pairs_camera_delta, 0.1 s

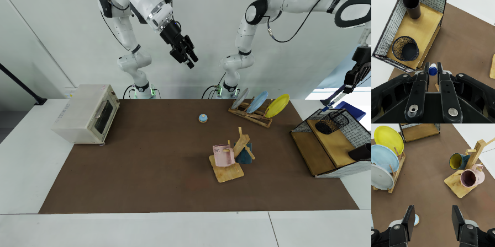R 33 -258 580, 65 63 42, -37 75 -55, 50. L 686 -142 580, 10 83 55, -90 31 -30, 15. Camera 799, 1 -60 -80

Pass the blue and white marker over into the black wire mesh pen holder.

R: rotation rx=-0.1 ry=-0.1 rz=-0.1 grip=+1 | L: position x=+55 y=+10 z=-6 rotation rx=+1.0 ry=+1.6 rz=-2.0 grip=-15
